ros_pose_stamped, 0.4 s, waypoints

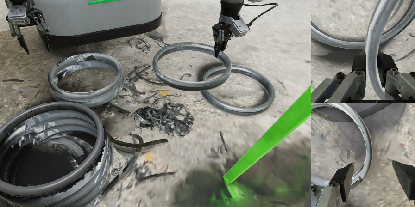R 237 -291 173, 5 -1 -100, -10 -100 0, 55. L 404 287 112, 0 -2 -100, 9 -100 2, 14. Camera 946 -231 530, -65 32 -68, 43 90 2
right_pose: {position: {x: 0.2366, y: -0.2910, z: 0.1725}, orientation: {x: 0.998, y: -0.048, z: 0.028, w: 0.003}}
right_gripper: {position: 0.0554}
left_pose: {position: {x: 0.4036, y: 0.2865, z: 0.1123}, orientation: {x: 0.999, y: 0.047, z: -0.002, w: 0.010}}
left_gripper: {position: 0.0143}

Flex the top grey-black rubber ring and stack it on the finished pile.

right_pose: {position: {x: 0.2365, y: -0.2903, z: 0.1725}, orientation: {x: 0.998, y: -0.049, z: 0.027, w: 0.002}}
right_gripper: {position: 0.0560}
left_pose: {position: {x: 0.4540, y: 0.3987, z: 0.0919}, orientation: {x: 0.996, y: 0.088, z: 0.004, w: 0.013}}
left_gripper: {position: 0.0000}
